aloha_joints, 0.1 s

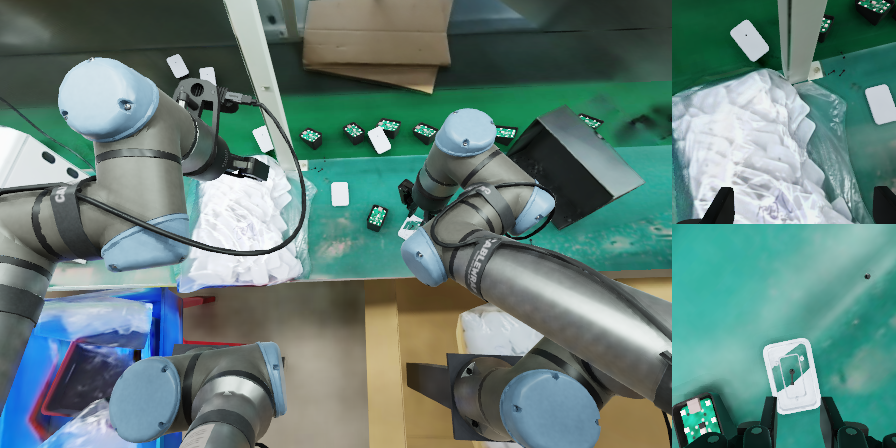R joints -51 -87 -133 -49 92 81, 373 -166 76, -1 0 -100, -67 -74 1, 31. L joints -80 -61 -129 -62 84 18, 381 207 256, 34 -6 -94, -17 -99 0, 88. Camera 75 1 765, 37 3 -93, 3 -100 -2
[-1.398, -1.069, -2.253, -1.078, 1.474, 0.323, 1.00, -0.884, -1.517, -2.328, -0.858, 1.600, 1.421, 0.36]

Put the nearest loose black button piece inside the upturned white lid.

[-1.398, -1.069, -2.253, -1.078, 1.474, 0.323, 1.00, -0.858, -1.392, -2.253, -1.058, 1.600, 1.447, 0.83]
